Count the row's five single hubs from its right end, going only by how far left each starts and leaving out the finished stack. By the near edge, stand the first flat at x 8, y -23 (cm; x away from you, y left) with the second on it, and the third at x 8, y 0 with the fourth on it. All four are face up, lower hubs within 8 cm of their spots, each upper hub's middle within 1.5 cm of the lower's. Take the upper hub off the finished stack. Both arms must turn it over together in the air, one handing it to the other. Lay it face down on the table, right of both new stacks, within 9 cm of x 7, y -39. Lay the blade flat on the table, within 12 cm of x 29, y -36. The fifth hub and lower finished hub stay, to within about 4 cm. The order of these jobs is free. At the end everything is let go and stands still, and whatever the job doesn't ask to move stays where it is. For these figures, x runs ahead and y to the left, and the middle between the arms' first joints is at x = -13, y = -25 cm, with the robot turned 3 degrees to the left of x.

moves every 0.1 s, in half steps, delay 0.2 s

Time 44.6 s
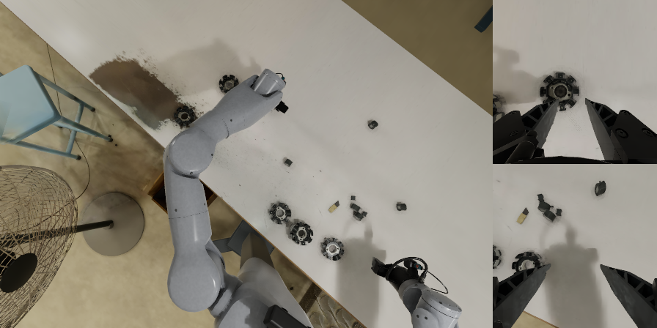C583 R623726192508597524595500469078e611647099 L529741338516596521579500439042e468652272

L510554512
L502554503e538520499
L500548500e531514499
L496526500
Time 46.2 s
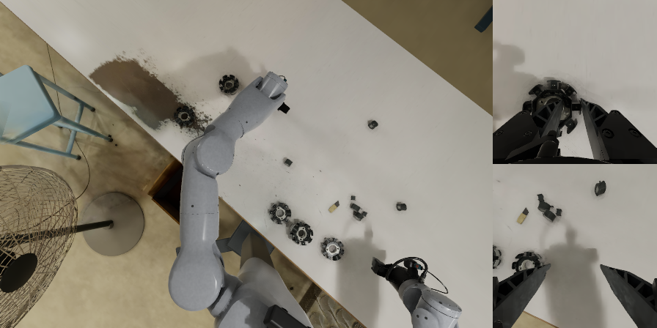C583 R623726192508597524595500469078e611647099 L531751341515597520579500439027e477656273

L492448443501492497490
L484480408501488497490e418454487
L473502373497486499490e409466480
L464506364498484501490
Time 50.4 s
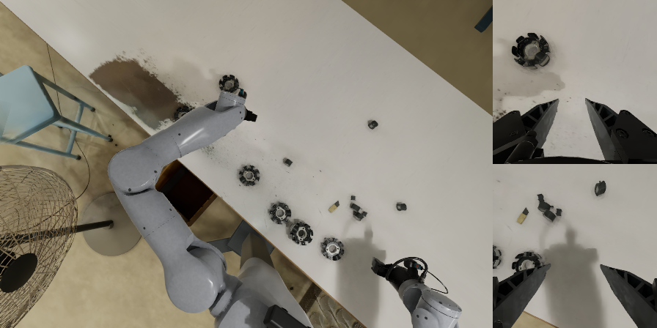C583 R623726192508597524595500469078e611647099 L496740334511595529594499466043e440650263

L474500596
L482502561
L491504527
L494504509
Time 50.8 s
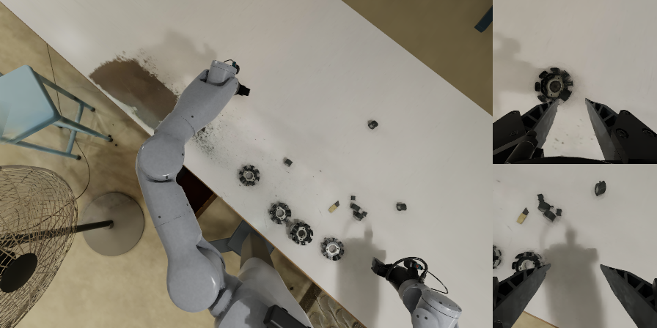C583 R623726192508597524595500469078e611647099 L491740353511595531594500467043e451651268

hold
hold
hold
hold
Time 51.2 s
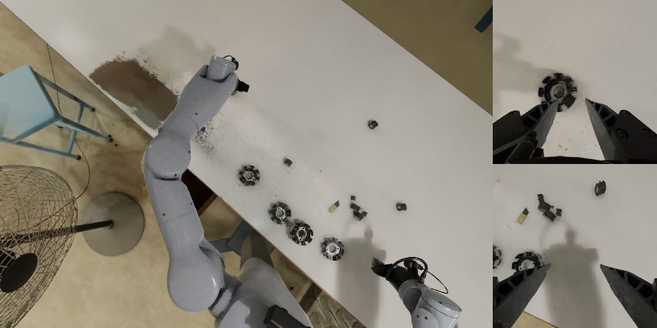C583 R623726192508597524595500469078e611647099 L490741356510595531594500467043e454652269

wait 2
L503512515503502498500
L505522530505502497500
L501540528
L501550523504500500500
L498552511
L496548500
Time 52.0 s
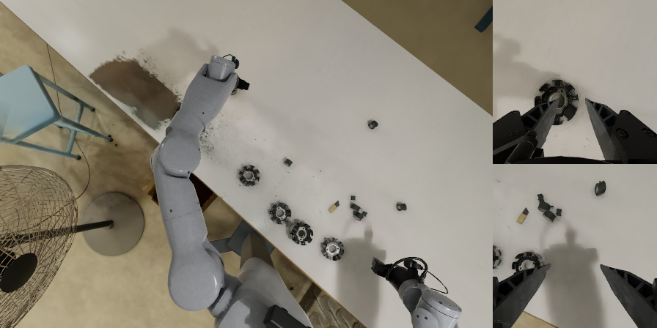C583 R623726192508597524595500469078e611647099 L491746360513593533594499466043e459656271

L499526498
L500510500
L501498502500500500460
L500498500500500500460
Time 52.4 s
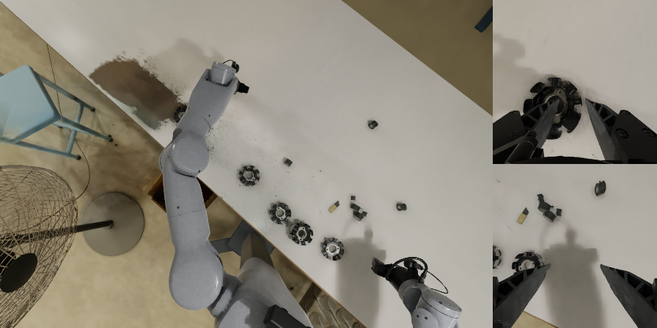C583 R623726192508597524595500469078e611647099 L491753361512593534594500466043e463661271

L500500500500500500471
L500500500500500500474
L500500500500500500474
L500500500500500500474
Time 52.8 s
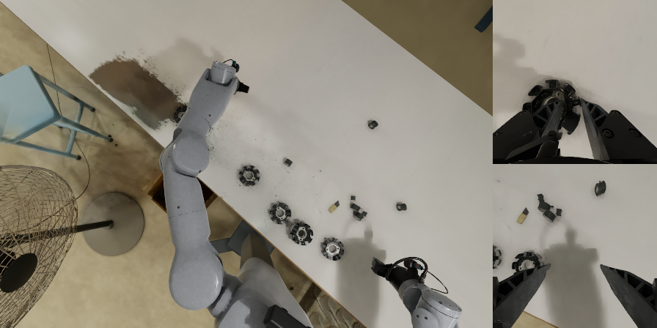C583 R623726192508597524595500469078e611647099 L491753361512593534594500466028e463660271

L500480500
L500462500
L501434494
L502418484
L512436445
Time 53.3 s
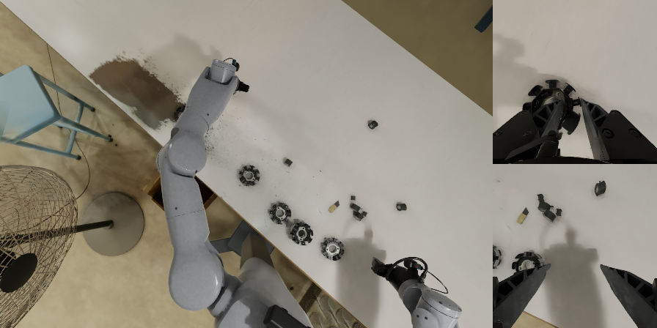C583 R623726192508597524595500469078e611647099 L491749360511594533594501466028e460658271

L516464411
L520486375500500496490
L520486365
L523488354
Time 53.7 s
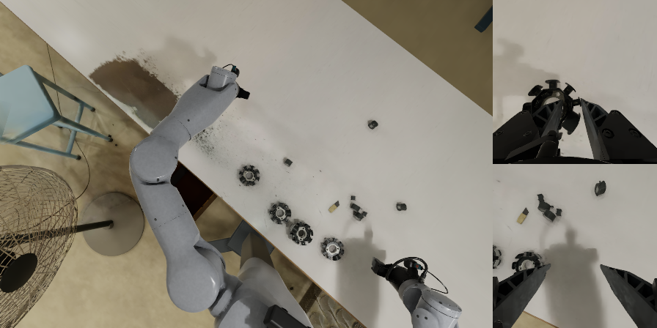C583 R623726192508597524595500469078e611647099 L491740347510594534594502467028e444651265

L520490358500500496490
L519492357
L518492355
L518492355501498497490
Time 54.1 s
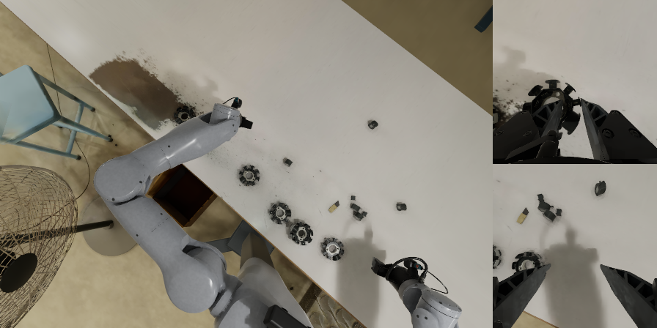C583 R623726192508597524595500469078e611647099 L494739318510593534595501468028e428652254

L517494356
L517496360
L514496367
L512496404
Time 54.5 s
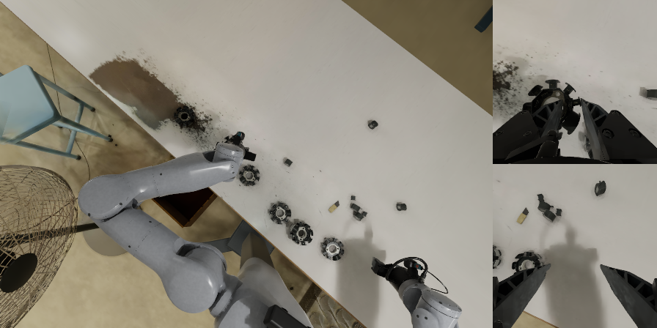C583 R623726192508597524595500469078e611647099 L497738290510593535595501470028e419655244

L508498435
L503498472
L501500490
hold
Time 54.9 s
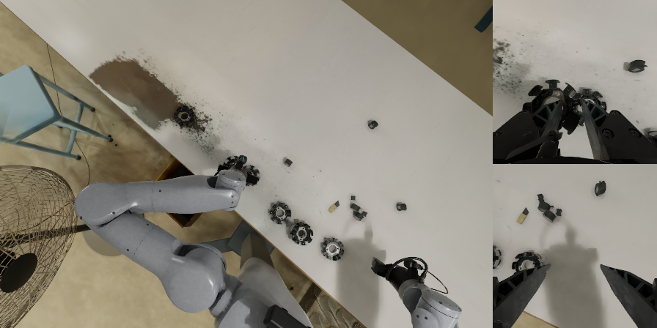C583 R623726192508597524595500469078e611647099 L499737273511593534595500469028e416656241

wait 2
L515500493
L532500487
L556504473
L572508468
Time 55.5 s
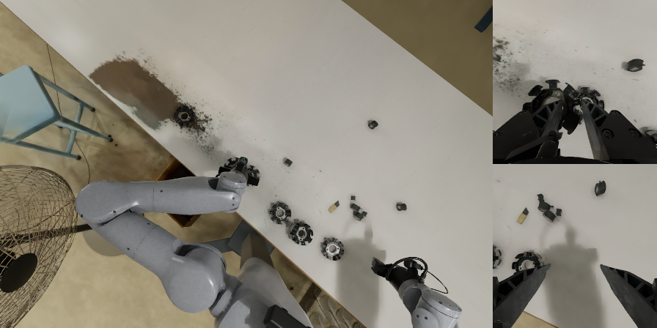C583 R623726192508597524595500469078e611647099 L501738271511593535595500470028e420655245

L556518473
L532528484
L512532492
L502532496
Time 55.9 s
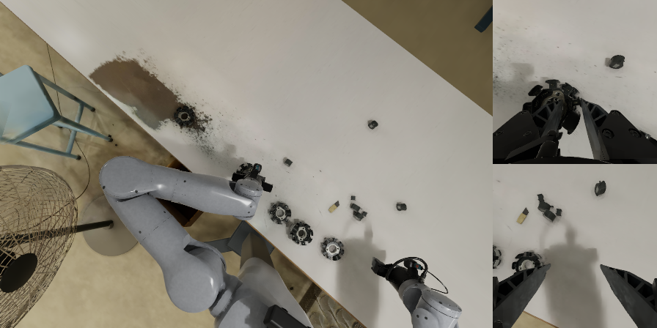C583 R623726192508597524595500469078e611647099 L512740267512593535595500470028e431652257

L499518498
L499506498
hold
hold
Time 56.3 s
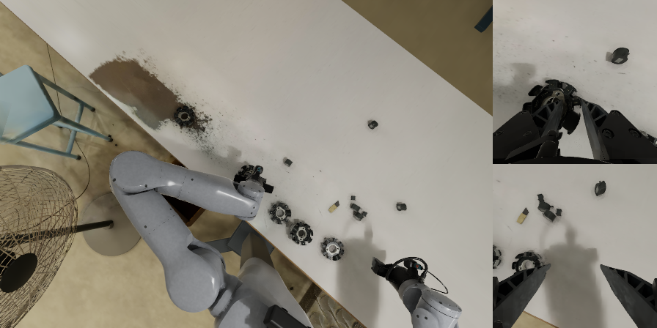C583 R623726192508597524595500469078e611647099 L512745266511593534595500469028e434653259

L501500502500498500516
L501500502500498500516
L500478500500500500514
L500458500
L501434516497500499500
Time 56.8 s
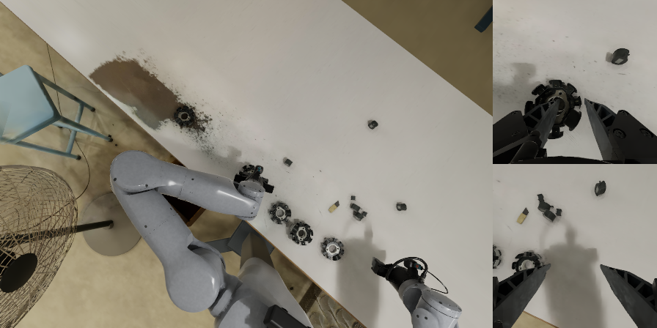C583 R623726192508597524595500469078e611647099 L512744266511593534595500470041e434653259

L498422530494500502500
L496416567489498502536
L492420591483498504536
L492436584488496500523
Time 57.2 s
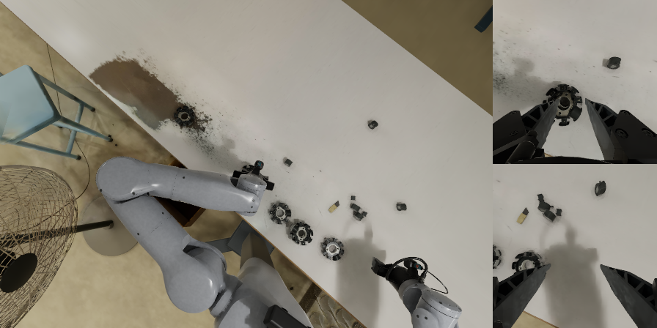C583 R623726192508597524595500469078e611647099 L511731270508596526595501468055e430650256

L496454560493496500506
L496478527
L501490513
hold
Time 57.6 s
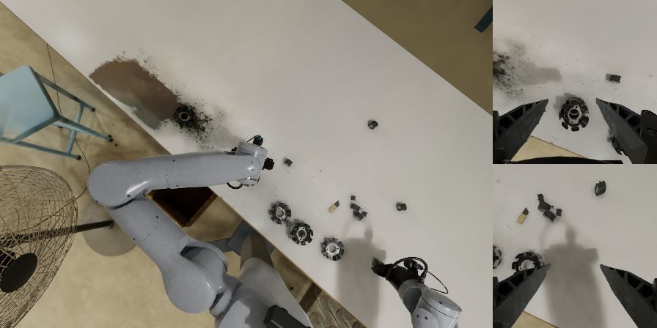C583 R623726192508597524595500469078e611647099 L509722281506598519595500470078e429648255

hold
hold
hold
hold
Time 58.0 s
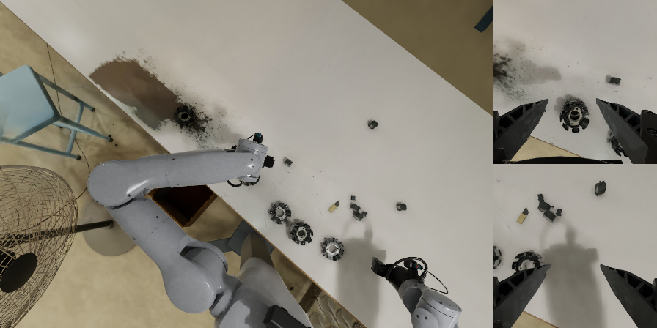C583 R623726192508597524595500469078e611647099 L509721282506598520595500470078e429648255

hold
hold
hold
hold
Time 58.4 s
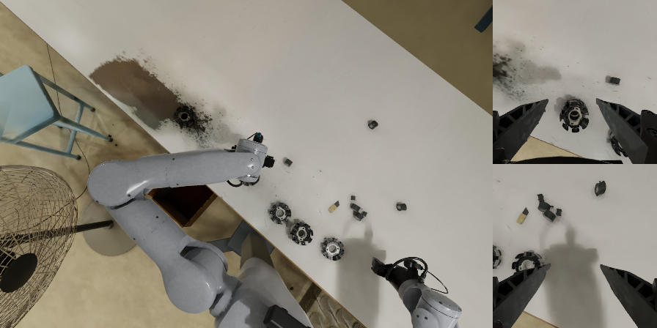C583 R623726192508597524595500469078e611647099 L509721282506598520595500470078e429648255

hold
hold
hold
hold
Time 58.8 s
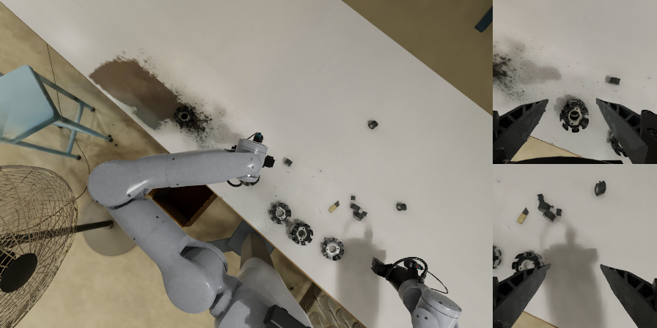C583 R623726192508597524595500469078e611647099 L509721282506598520595500470078e429648255

done
